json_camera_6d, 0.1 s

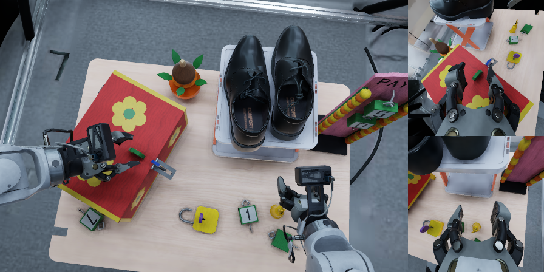R 215 103 797, -13 -60 79, 99 -5 12, 67. L -159 34 731, 81 -16 57, 25 96 -9, 45. Camera 943, 0 -24 -97
{"right": {"position": [0.215, 0.103, 0.797], "rotation": [0.039, -0.797, -0.603, 0.991, -0.045, 0.124], "gripper": 0.067}, "left": {"position": [-0.159, 0.034, 0.731], "rotation": [0.532, -0.213, -0.819, 0.253, 0.964, -0.087], "gripper": 0.045}}

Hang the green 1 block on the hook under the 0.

{"right": {"position": [0.200, 0.111, 0.803], "rotation": [0.025, -0.840, -0.542, 0.987, -0.065, 0.147], "gripper": 0.068}, "left": {"position": [-0.162, 0.039, 0.730], "rotation": [0.501, -0.261, -0.825, 0.337, 0.937, -0.093], "gripper": 0.046}}
